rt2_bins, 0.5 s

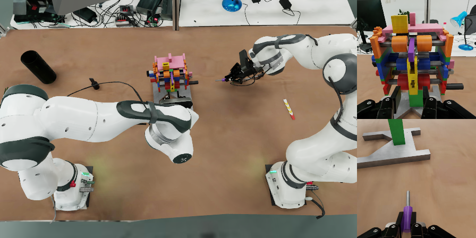R 542 -281 67, -1 74 -67, 100 -2 -3, 15. L 326 24 275, 94 9 -33, 9 -100 -2, 33. Camera -177 3 1172, 39 0 -92, -1 -100 0

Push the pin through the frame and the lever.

0 127 161 167 146 162 128 255 122 146 135 165 153 140 113
